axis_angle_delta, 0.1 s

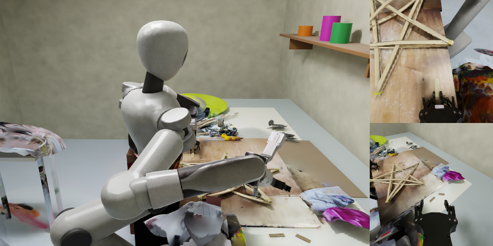R 254 -437 276, 75 31 -58, 38 -93 -1, 69. L 421 373 13, -20 -36 -91, -86 51 -1, 15. Camera -434 -1036 818, 46 82 -35, 87 -49 0

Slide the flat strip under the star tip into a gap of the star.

left rotation: -0.55 -0.62 -0.56 0.1; gripper: 0.8
